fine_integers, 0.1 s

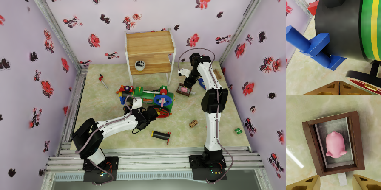R 483 -260 97, 6 10 -99, 81 -59 0, 31. L 290 146 152, 78 46 -42, 23 -84 -49, 0. Camera -129 44 961, 53 1 -85, -1 -100 -2
48275,-25988,9685,-27427,-14028,-1563,3094,29007,14578,15200,-22607,487,-12291,0

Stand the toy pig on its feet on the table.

48565,-25835,8662,-27195,-14538,-1724,3046,28999,14587,15209,-22608,480,-12293,0
